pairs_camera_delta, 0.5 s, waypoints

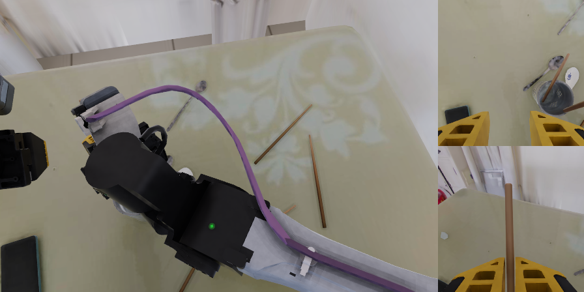R -170 -15 442, -66 -47 58, 74 -53 41, 3. L -272 12 424, -4 -7 100, 99 -10 3, 27. Camera 698, 0 -40 -92

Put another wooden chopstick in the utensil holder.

R: position x=-2 y=-5 z=-9 rotation rx=+1.3 ry=-1.6 rz=+0.7 grip=-3 | L: position x=+1 y=+4 z=+0 rotation rx=-1.4 ry=+0.4 rz=-0.2 grip=+1
